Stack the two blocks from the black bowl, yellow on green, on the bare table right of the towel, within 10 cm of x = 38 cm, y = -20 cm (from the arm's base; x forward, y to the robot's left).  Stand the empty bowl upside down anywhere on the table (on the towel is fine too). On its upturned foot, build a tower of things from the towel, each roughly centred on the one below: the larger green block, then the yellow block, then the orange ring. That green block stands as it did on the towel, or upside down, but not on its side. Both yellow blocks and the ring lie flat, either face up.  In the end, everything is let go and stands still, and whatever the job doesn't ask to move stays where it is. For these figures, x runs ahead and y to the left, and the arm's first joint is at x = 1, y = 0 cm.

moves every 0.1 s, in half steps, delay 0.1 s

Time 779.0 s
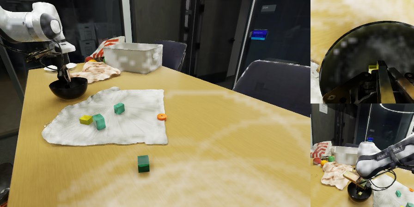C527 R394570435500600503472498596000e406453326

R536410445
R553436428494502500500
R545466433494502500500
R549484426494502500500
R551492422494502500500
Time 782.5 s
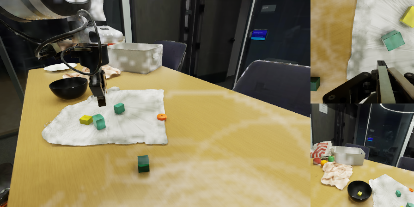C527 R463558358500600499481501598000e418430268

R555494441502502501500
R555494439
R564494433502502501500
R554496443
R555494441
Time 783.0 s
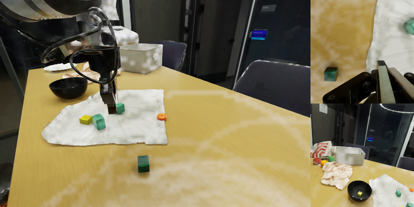C527 R473557347500600500482500598000e418430262

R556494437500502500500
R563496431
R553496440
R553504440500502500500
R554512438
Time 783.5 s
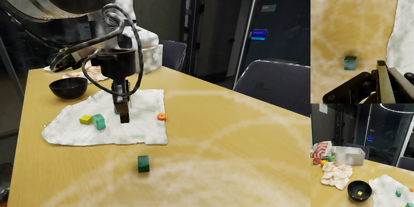C527 R483557336500600500484500599000e418431258

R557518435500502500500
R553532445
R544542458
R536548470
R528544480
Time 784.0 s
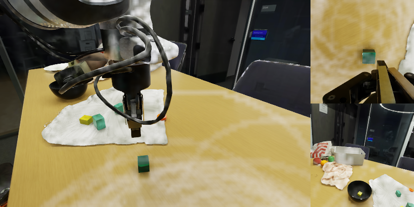C527 R490562327499600501485499599000e419431258

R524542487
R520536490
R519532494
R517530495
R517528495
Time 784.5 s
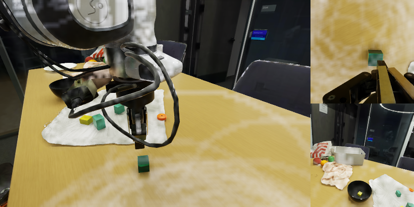C527 R492568325500600500484500599000e421431262

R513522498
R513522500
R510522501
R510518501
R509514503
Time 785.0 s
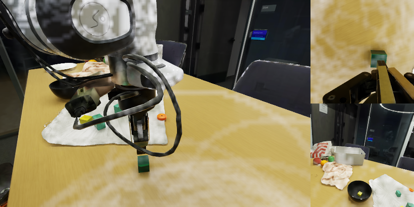C527 R492571324501600499483501599000e423431265

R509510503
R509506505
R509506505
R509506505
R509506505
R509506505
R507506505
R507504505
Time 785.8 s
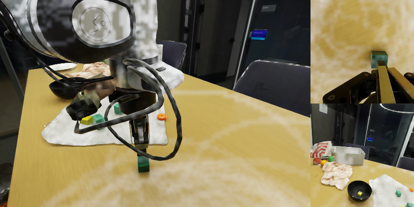C527 R493572324500600500484500599000e423431266

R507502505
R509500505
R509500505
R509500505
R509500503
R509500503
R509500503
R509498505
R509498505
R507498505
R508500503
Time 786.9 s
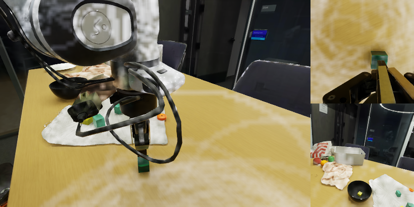C527 R493572324500600500484500599000e424431266

R506500502
R506500502
R506498502
R508498503
R508498503
R506490502
R505482504
R502460507
R497440509
R473420529499502502540
R450408546499500502540
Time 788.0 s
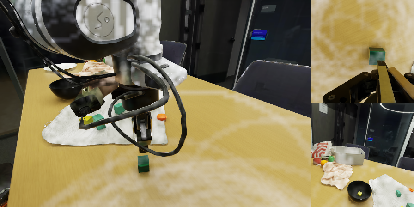C527 R493566327500600501483499599008e422431264

R434424560498502499540
R426446565498502499532
R424468565496502499522
R443484541496504501513
R444492540495506502500
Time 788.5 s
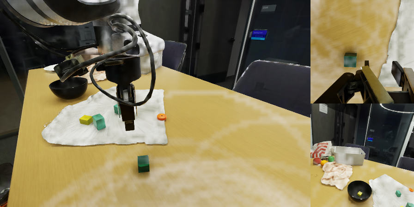C527 R482559340501600502480498598045e419430260

R440494543495506502500
R433494553495506502500
R445496542493506502500
R444498546494506500500
R446498551494506500500
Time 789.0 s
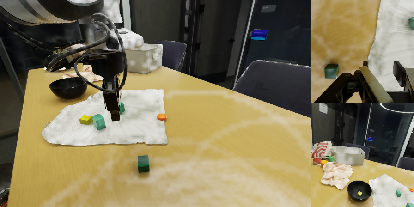C527 R472559349500600503479497598045e419430262

R440496562494504500500
R455494550494506500500
R455496554494506500500
R452496557494506500500
R445496566496504501500
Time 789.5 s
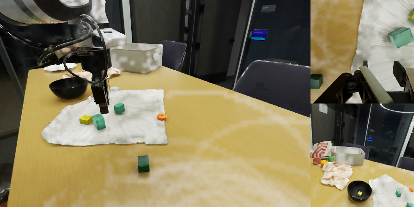C527 R462559359500600502478498597045e419430267

R455496554496506501500
R453496556494506500500
R452496559494506500500
R443496567494506500500
R454496554494506500500
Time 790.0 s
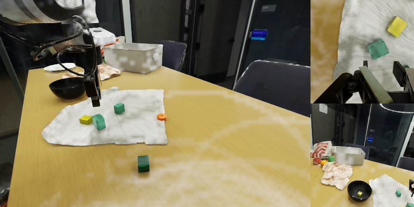C527 R452558370499600503476497597045e418430273

R451498555494506500500
R450496559494506500500
R443496567494504500500
R454494554494506500500
R451496555494506500500
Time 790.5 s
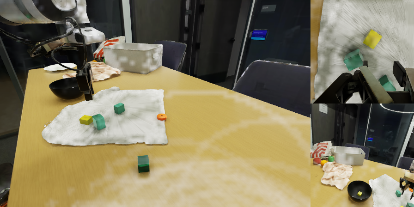C527 R442559381500600503475497597045e418431281

R448496558494506500500
R441494566494506500500
R452494553494506500500
R449496554492506499500
R448496558492506499500
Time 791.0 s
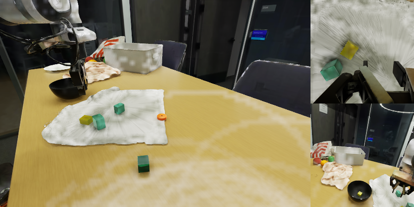C527 R432559391500600503474497596045e416432289

R441494566494506500500
R452494553494506500500
R448494556494506500500
R447494560494506500500
R440492568494506500500
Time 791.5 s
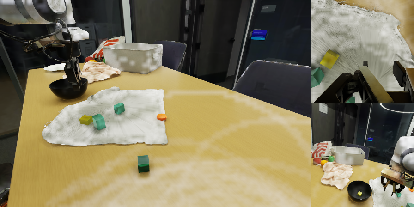C527 R423559402500600503472497596045e414435297

R451494555494506500500
R448494556494506500500
R447494560494506500500
R440492568494506500500
R451492555494506500500
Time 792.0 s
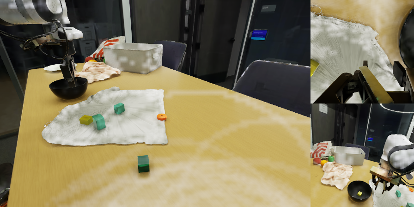C527 R413559412500600503471497596045e412438305

R448494558494506500500
R446494562494506500500
R446492564494506500500
R446492564494506500500
R450494557494506500500
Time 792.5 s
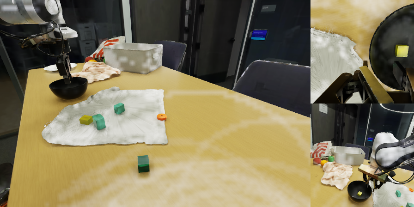C527 R403559423500600503469497595045e409443313

R459494549494508500500
R470492538494508500500
R476492532494508498500
R481492525496508499500
R482490521496508499500
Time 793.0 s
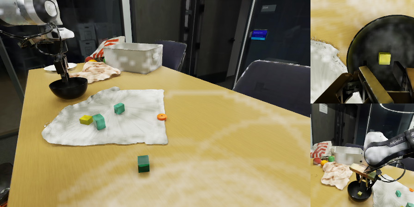C527 R397560430499600502468498595045e407447319

R483490517494508498500
R484490516494508500500
R490488511494508498500
R492492510496508499500
R493494508496508499500
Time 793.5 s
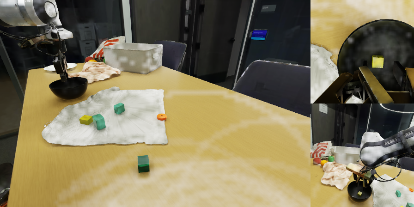C527 R394561433499600502468498595045e406449322

R494492506496508499500
R494490504496508499500
R497488503496508499500
R497486501496508499500
R497486501496508499500
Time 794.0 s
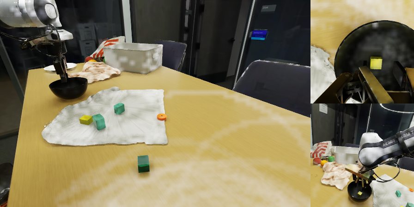C527 R394562434499600502468498595045e406450323

R497486501496508499500
R498486499496508499500
R498486499496508499500
R498486499496508499500
R498486499496508499500
R498486499496508499500
R500488500496508499500
R502492501
R504496501
R504500499
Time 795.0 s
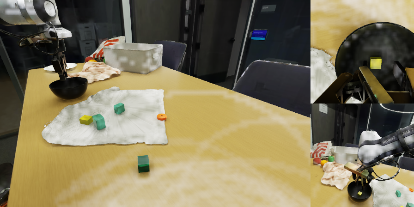C527 R393560434499600501471499596045e406450323

R504502499
R504502499
R504500499
R504500499
R504500499
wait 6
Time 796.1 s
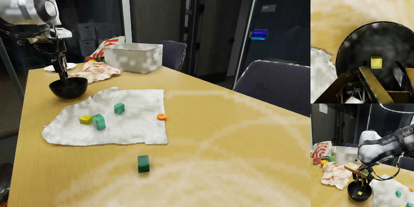C527 R394560434500600500472500596045e406450323

hold
R507500505500498500500
R513502507500496500500
R527510514500492500500
R538518518500490500500
